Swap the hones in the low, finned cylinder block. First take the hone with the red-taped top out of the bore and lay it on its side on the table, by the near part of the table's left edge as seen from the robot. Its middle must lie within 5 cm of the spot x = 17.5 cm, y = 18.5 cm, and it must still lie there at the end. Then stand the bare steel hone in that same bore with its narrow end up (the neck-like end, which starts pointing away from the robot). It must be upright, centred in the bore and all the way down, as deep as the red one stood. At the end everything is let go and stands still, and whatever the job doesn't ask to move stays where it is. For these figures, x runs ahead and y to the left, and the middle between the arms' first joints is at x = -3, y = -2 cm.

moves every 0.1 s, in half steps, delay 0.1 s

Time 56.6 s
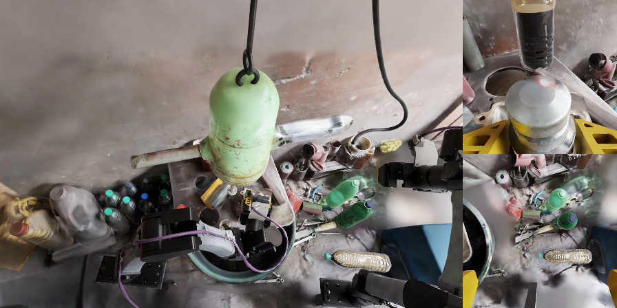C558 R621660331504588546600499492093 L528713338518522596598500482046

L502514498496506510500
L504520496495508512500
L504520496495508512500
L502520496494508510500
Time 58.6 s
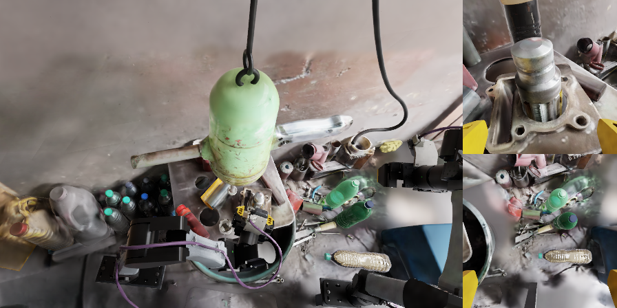C558 R621660331504588546600499492093 L526714326528527592594509468077

L499466478499504488500
L499466478499504488500
L501462478497504486500
L501462478497504486500
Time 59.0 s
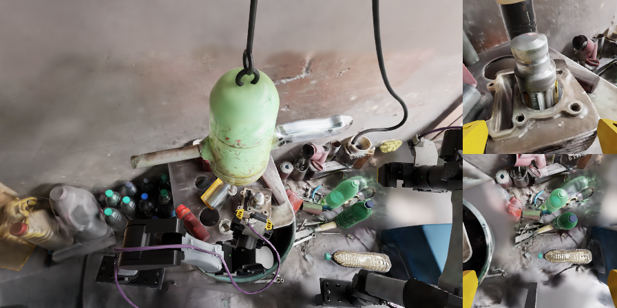C558 R621660331504588546600499492093 L525713323531527591593510465077

L501464484497502486500
L502470490499500488500
L502472494499500488500
L502472494499500488500
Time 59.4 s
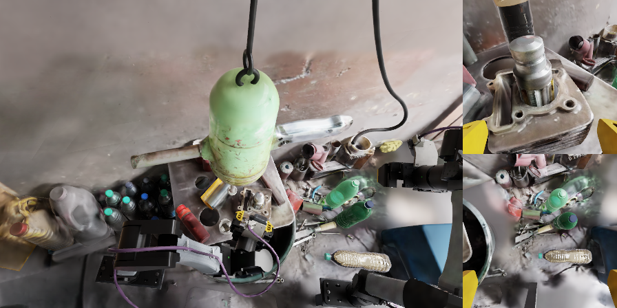C558 R621660331504588546600499492093 L525712321533528590593509464077

L502472494499500488500
L504472494499500486500
L504474496499500488500
L502482498500498490500
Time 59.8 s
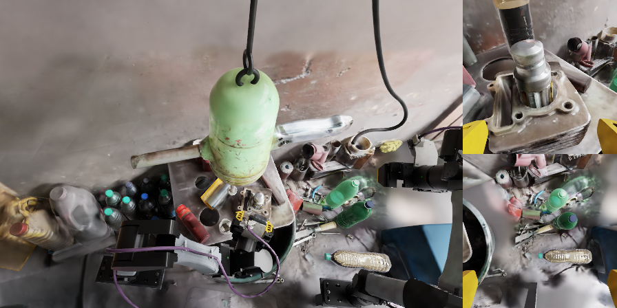C558 R621660331504588546600499492093 L525710321534527590593507463077

L500492500500498494500
hold
hold
hold
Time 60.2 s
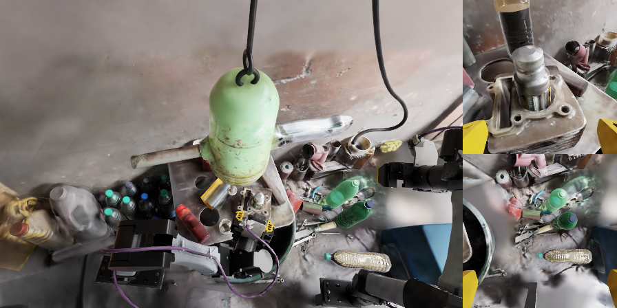C558 R621660331504588546600499492093 L525709320534527590593504464077

hold
hold
hold
hold
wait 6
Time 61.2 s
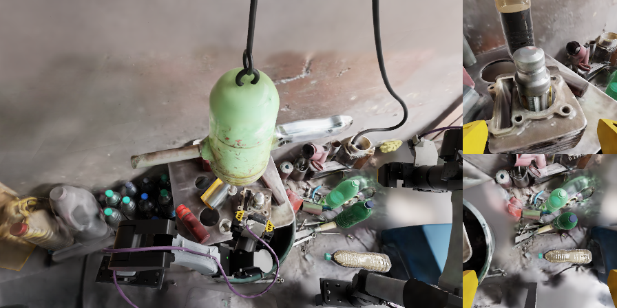C558 R621660331504588546600499492093 L525709321534526590593504464077

done
